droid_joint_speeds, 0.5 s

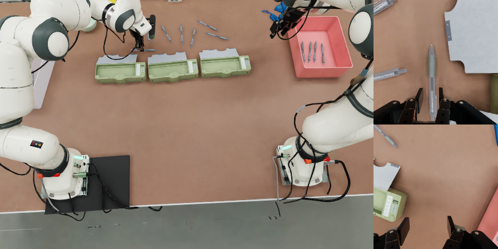R joints 5 9 -5 -126 17 134 -31, 542 -477 166, 0 19 -98, 34 -92 -18, 64. L joints -17 47 -15 -90 16 135 55, 617 197 27, 0 0 -100, -100 6 0, 29. Camera -247 -3 1105, 35 -2 -94, -5 -100 0

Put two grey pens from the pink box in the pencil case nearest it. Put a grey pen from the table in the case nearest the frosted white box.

[-0.08, 0.03, -0.10, 0.08, -0.09, -0.06, 0.09, 0.28, 0.00, 0.00, 0.00, 0.00, 0.00, 0.00, 0.00, 0.67]
